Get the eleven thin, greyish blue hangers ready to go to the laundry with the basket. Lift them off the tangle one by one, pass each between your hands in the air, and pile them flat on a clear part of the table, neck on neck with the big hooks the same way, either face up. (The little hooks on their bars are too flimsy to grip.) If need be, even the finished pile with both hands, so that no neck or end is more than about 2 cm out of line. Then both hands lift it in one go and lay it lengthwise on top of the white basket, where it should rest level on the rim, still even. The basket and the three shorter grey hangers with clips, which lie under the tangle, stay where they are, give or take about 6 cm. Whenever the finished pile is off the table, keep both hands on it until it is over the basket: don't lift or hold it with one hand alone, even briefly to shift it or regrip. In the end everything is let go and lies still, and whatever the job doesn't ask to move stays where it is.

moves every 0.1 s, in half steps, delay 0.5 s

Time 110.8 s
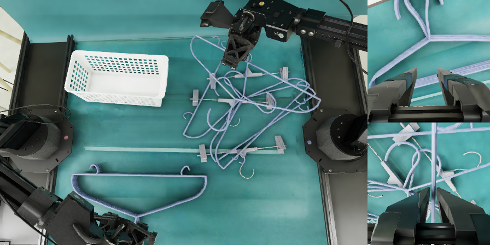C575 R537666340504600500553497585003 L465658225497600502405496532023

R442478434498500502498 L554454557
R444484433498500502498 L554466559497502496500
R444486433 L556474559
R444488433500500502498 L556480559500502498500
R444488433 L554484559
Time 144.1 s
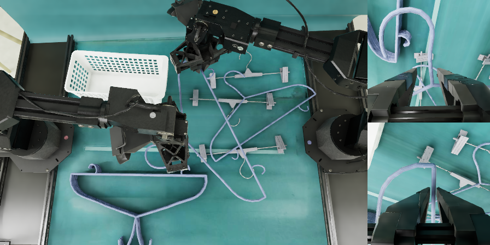C575 R510656328500600498591501541002 L492651274500600500484500599023

L498502502500500502477
L498502500500500502489
hold
hold
hold
R500502502500500500515
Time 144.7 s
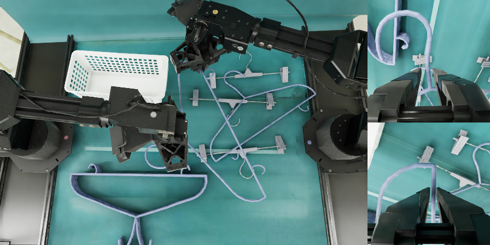C575 R510656328500600498591501541002 L491653275499600501483499599008

R500500500500500500515
R500502502500500498512
hold
L504496499
R500504502
hold
R500478502 L502508500
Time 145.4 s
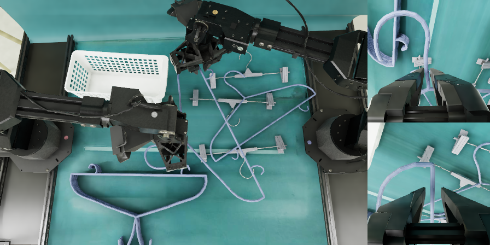C575 R509656328500600498591501541016 L491653275498600501484499599004

R500452502 L502516500
R504458499500510500500 L489516486502496500497
R507480497500522500500 L476514470500492502497
R518494488500534500500 L462508452500488500497
R531496482500540500500 L458498441500486498497
R548504475500542500500 L453496438500482498497
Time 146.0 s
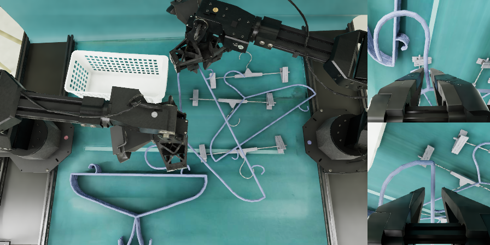C575 R509652328500600498591501541016 L491654275499600500484499599004

R559512466500542500500 L453498438500482498497
R563518459500540500500 L453500438500482498497
R565524457500536498500 L453500438500480498497
R567526457500534498500 L455502437500478498497
R567530459500532498500 L455504437500480498497
